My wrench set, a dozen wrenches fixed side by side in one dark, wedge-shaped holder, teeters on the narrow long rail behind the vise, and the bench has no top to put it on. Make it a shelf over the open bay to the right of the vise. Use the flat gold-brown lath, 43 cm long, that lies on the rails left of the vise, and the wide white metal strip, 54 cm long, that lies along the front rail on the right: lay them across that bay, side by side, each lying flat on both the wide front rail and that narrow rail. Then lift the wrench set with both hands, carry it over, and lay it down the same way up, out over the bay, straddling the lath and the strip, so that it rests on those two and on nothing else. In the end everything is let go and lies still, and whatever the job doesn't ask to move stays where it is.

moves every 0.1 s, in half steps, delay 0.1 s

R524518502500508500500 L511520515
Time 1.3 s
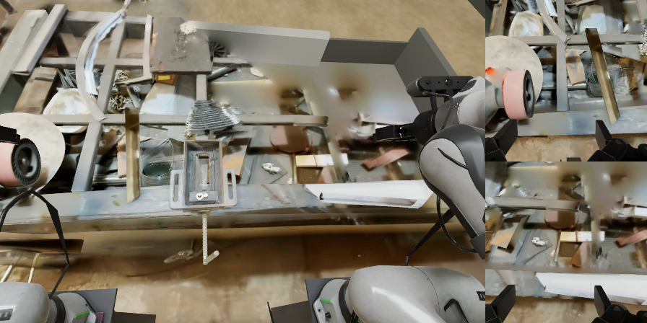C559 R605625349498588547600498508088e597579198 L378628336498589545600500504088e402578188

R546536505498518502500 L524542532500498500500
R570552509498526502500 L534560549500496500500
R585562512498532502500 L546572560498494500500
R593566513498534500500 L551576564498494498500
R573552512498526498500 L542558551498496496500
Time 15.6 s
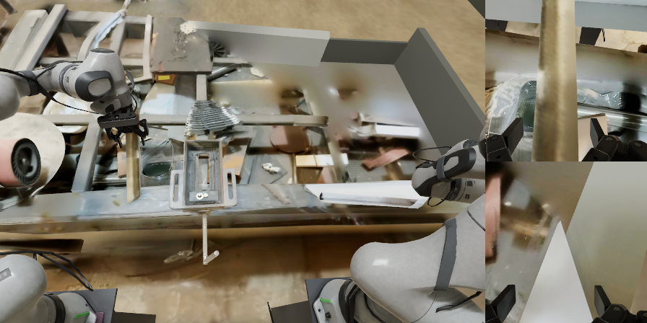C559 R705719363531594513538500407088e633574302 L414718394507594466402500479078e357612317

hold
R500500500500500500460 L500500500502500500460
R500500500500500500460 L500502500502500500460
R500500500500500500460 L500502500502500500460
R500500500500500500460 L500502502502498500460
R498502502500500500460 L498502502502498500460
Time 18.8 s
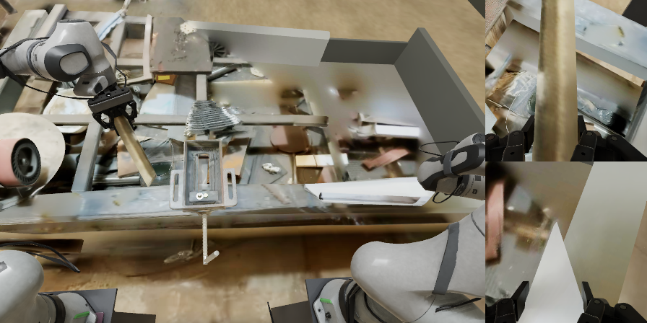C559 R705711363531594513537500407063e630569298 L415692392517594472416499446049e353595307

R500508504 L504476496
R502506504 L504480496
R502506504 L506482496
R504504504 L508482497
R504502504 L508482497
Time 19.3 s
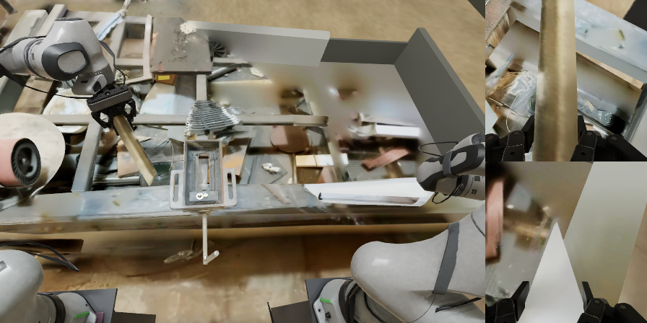C559 R704712362531594513538500407062e630569298 L415691392518594472417499444049e353594306

R504500506 L504484498
R506500506 L500488498
R506500506 L498494498
R506500506 L498498496
R506500504 L498500496
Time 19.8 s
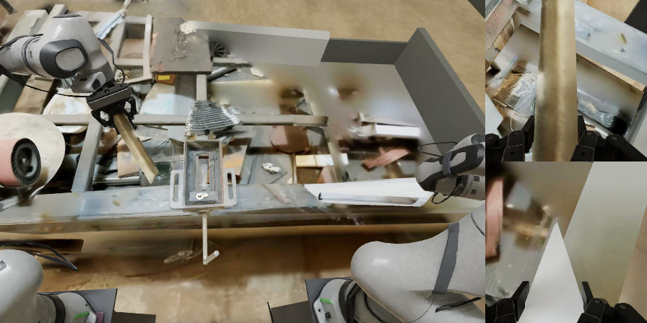C559 R704712362531594513538500407062e630570298 L416689392520594472417500444049e353594306

R506498504 L498502496
R506498502 L498502496
R506498502 L498500498
R504498500
R504498500
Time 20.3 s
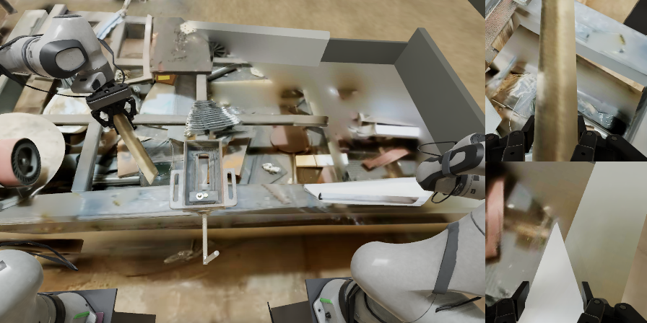C559 R704712363531594513538500408062e630570298 L416689391519594471417500444049e353594306

hold
hold
hold
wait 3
R494500528500494500490 L514500499500488500490
R488500555500486500490 L528498498500478500490
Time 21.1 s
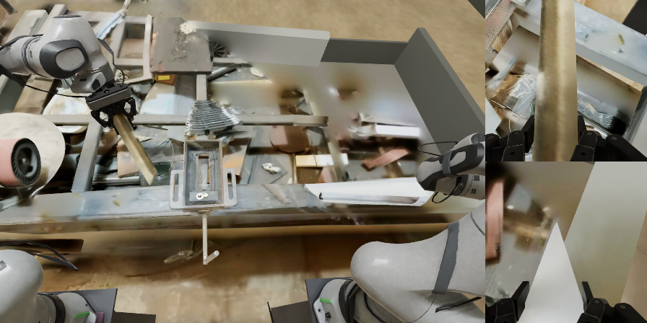C559 R705712363531594513538500407062e631570299 L416689391519594471417500444049e353594306

R480500583500480500490 L544498495500466500490
R475502598500476500490 L559500494502458502490
R478506585498480502490 L555502494504460502490
R474508580496480502490 L555502490504458504490
R472510580496478502490 L555500490504456504490
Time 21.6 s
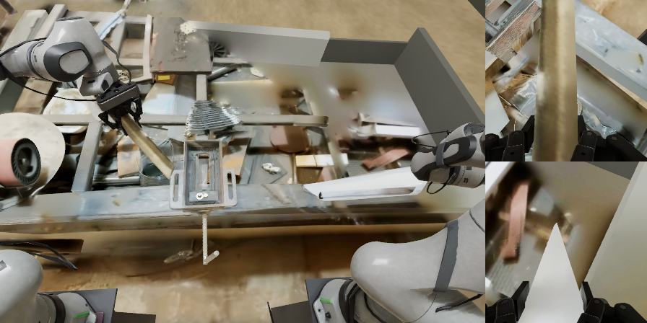C559 R702711377531593519548502413062e631572302 L424688391525593474428499430049e354592305

R475508570496480502490 L549500490504460502490
R468508574494480502490 L551500490504458502490
R466508578494478502490 L553500488504454502490
R467506568494480502490 L547500489504458502490
R462506573494480502490 L549498488502456502490
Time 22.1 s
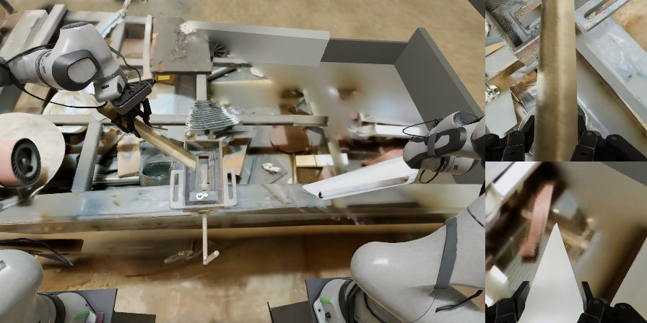C559 R697712392528593522559501419062e632576306 L434688389530593480446499416049e355588304

R458506575494478502490 L553498488502454502490
R461506567494480502490 L547498489502458502490
R455506571496478502490 L551498490504456502490
R450508572496478502490 L555498490504454504490
R455508563494480502490 L551498492504458504490
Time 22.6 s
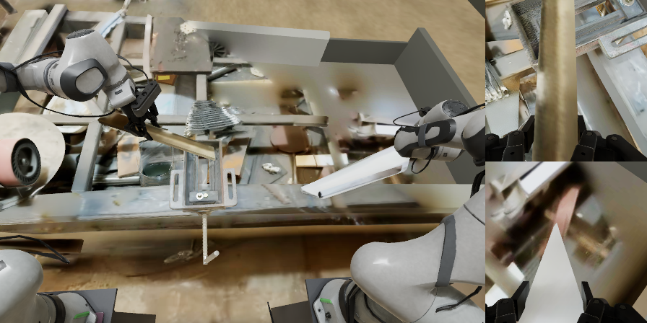C559 R690711405526593526569501428062e632580310 L443687388534593487468499405049e358584302

R449508564494480502490 L555498492504458504490
R443506568494478502490 L559500494504454504490
R447506560494480502490 L552502498504458502490
R441506562494478502490 L554504498504456504490
R437506563494478502490 L558504498504454502490
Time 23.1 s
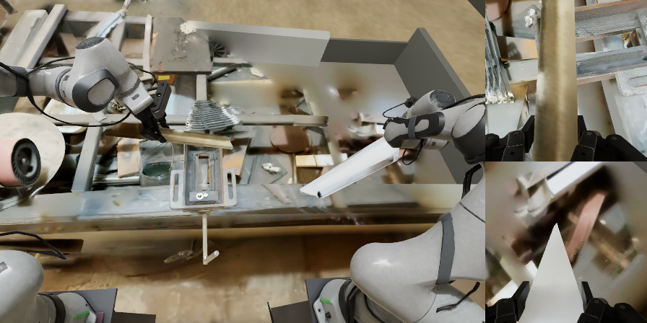C559 R682712418522593529578501437062e631583314 L453687386535594495491498400049e363579300

R442506556494480502490 L552502500504458502490
R436506557494478502490 L556502500504456502490
R432506557496478502490 L558502500504454504490
R438506550496480502490 L552502502504458502490
R432506551494478502490 L558500500504456502490
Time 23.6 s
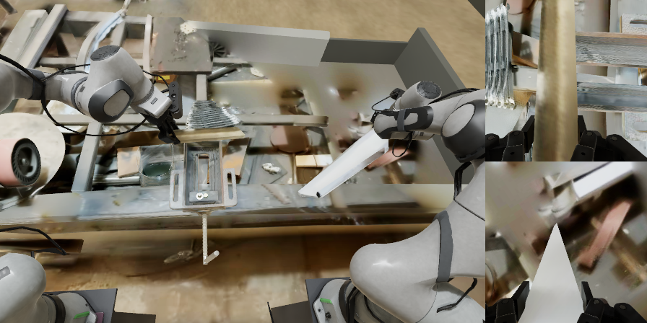C559 R671712429519593531585501448062e630586317 L463687386535594503515498401049e372574300

R426506551494478502490 L562500501504454502490
R432506545494480502490 L554500502504458502490
R426504545494478502490 L558500500504456502490
R422504546494478502490 L562498501504454500490
R429504539494480502490 L554498502504458500490
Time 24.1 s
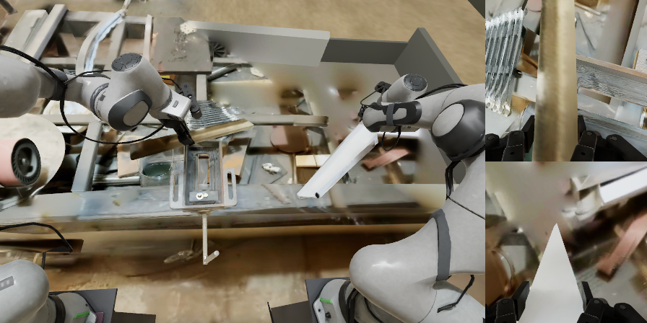C559 R659712438514593533591501459062e628589321 L474687385531594511539498408049e384570300

R423504540494478502490 L560498501504458500490
R419504540496478502490 L566498503504454498490
R427504535496480502490 L560498506504458498490
R421504534496478500490 L568498507506458498490
R415504534494478500490 L573500510506456498490
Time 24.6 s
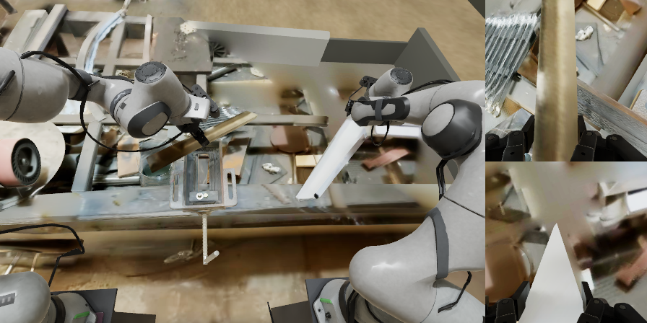C559 R645712445510593535596501471062e625592324 L484687384527595518560498420049e397568298

R424504528494480500490 L567502511506462498490
R418504530494478500490 L575504510504460498490
R414502530496478500490 L581506512504458498490
R424502526496480500490 L571510511502462498490
R420502526496478500490 L581516512502460500490
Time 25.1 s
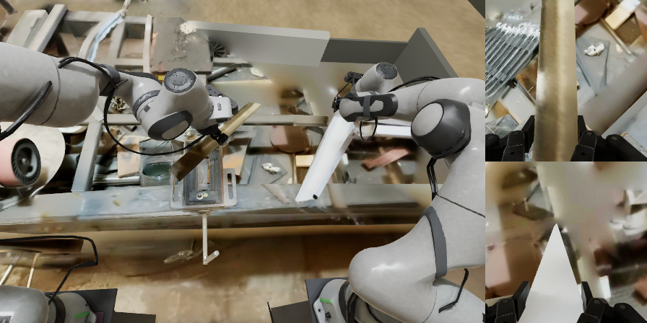C559 R631712451505593536599501483062e622594327 L496685385522594526578499437049e408568297

R414502526494476500490 L589522515500458500490
R422502522494478500490 L583528516500462500490
R420502522494478500490 L593534519500462500490
R418502520496478500490 L597538521500462500490
R422502518496480500490 L594540525500462500490
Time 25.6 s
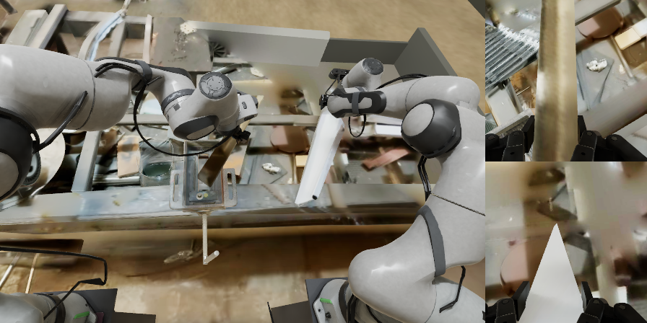C559 R617712456501593536600501496062e618597329 L510684386515594531590500457049e419571298

R420502518496478498490 L600540528500462500490
R418502518496478498490 L604542530500462502490
R416500518496478498490 L604544532500462502490
R417500516496478498490 L606552532502462502490
R417500514496478498490 L608560534502460502490
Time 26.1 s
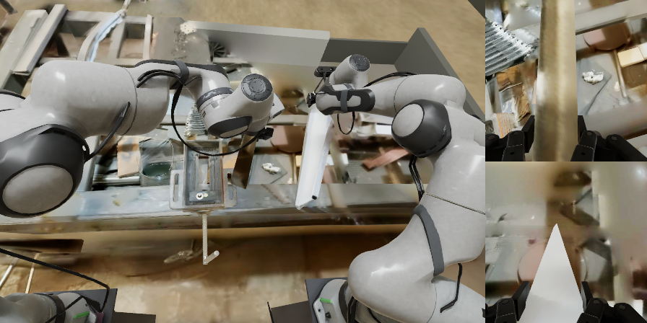C559 R602713459496593535600501509062e614599331 L527684388508594532598499479049e432580300

R419500514496478498490 L608568534502460502490
R441498510496484498490 L584564532502470502490
R439498509496484498490 L572582529502476500490
R437498509498482498490 L560600529502480500490
R427498509498480500490 L556616528502478500490
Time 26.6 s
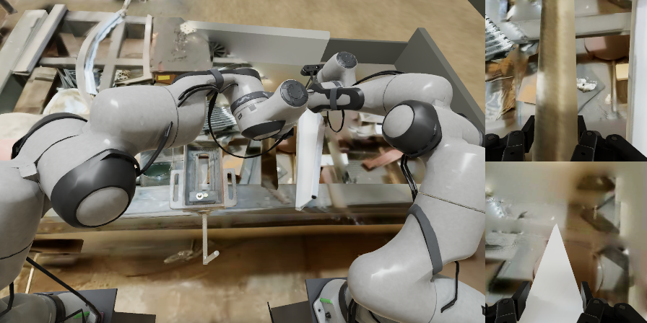C559 R589713460493594534598500519062e611601333 L542689390501594533600500497049e445595302

R441498508498484498490 L544602523502484500490
R435500507498482498490 L537608519502488500490
R433502507498482498490 L527606514502492500490
R429502507498480498490 L517602513502494502490
R443502508498484498490 L511586511
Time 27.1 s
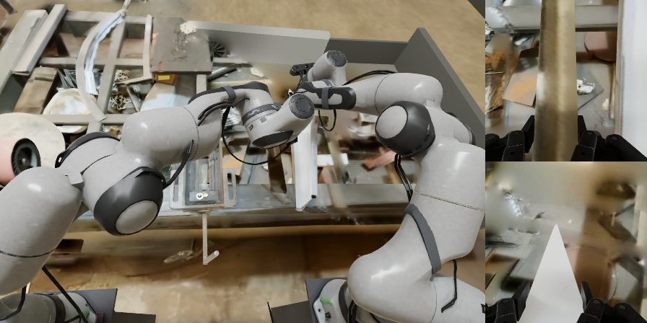C559 R578713461489594534596501529062e608603334 L548701392499594533600500503049e452609304

R453508507498486498490 L509578509
R463510507498490498490 L508570507
R467512508498490498490 L508566507
R473512508498492498490 L506562504
R479512508498494498490 L506560504
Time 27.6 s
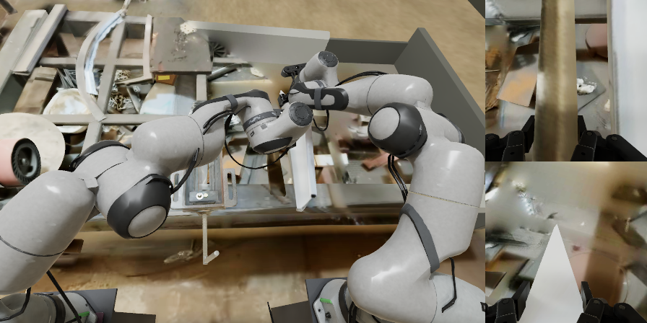C559 R570716461487594532594501535061e605605336 L548709392499595532600500504049e454616304

R485512507 L506560504
R489514507 L506560504
R491514507 L504560504
R492518505 L504560504
R492518503 L504554504
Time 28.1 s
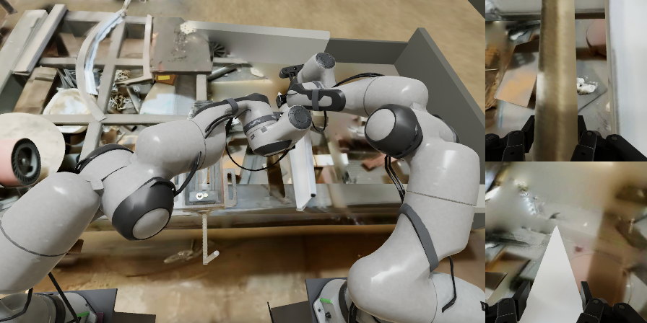C559 R569717461486594532593501536061e604607336 L548712393498595532600501504049e455619304

R492518501 L506548504
R492516501 L506544502
R494516500 L506542502
R494516500 L506540502
R496516498 L504542502
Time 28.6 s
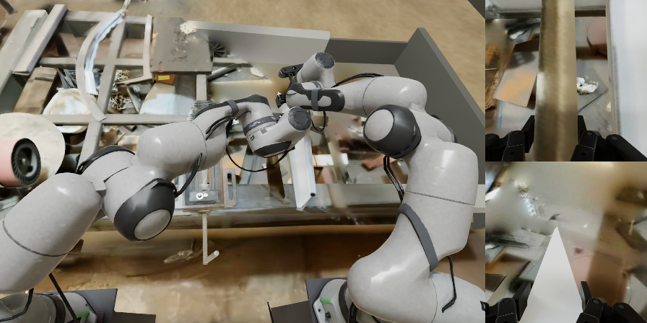C559 R569717462487594533593501536060e604608337 L548714393498595532600501504049e455620304

R496516494 L504538502
R499516492 L506528502
R499516492 L504514504
R501516492 L502506502
R501516490 L498506502
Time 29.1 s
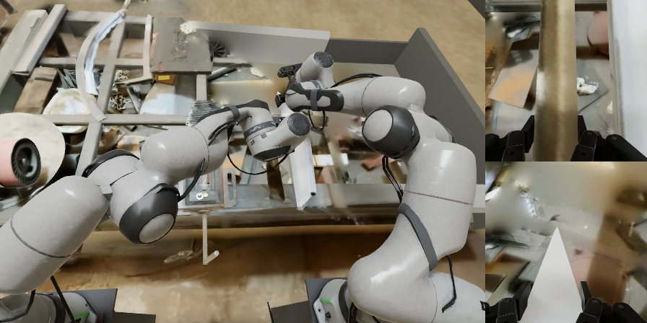C559 R568717463487594533593500537059e604609337 L549718393498594533600500505049e456623304

R501516490 L498506502
R501516490 L498506500
R501516490498500500529 L498506500502500500519
R501516490498500500529 L496506500502500500519
R501516490498500500529 L496506500502500500519
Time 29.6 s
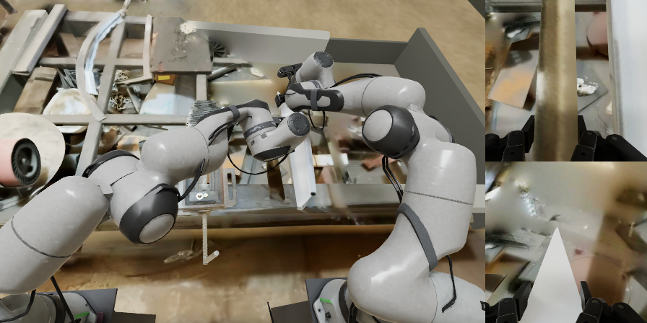C559 R568718462487594532593500538064e604609337 L550718393498594534600500505052e456624304

R500510494498500500521 L496502500500500500513
R502496500500502500511 L496496498
R502484504 L498488500
R502482504 L498488500
R500486500 L496488498
